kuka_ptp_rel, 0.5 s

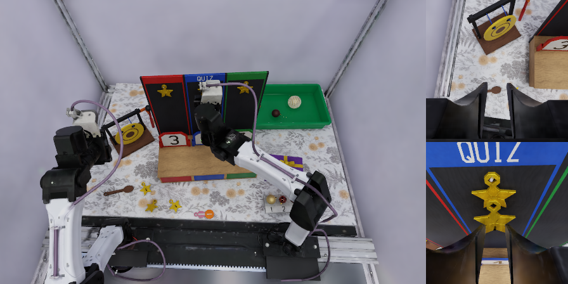R joints 51 99 90 -4 44 11, 396 19 335, 98 12 -15, 12 -99 -3, 29. L joints 6 49 71 -58 -1 -1, 226 338 304, 81 12 -58, 14 -99 -1, 28. Camera -148 -20 999, 51 1 -86, 4 -100 1

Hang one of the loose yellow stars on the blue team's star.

R: PTP_REL {A1 0.12, A2 0.31, A3 -0.11, A4 0.35, A5 0.53, A6 -2.41}
R: GRIP(17.5)
L: GRIP(28.4)
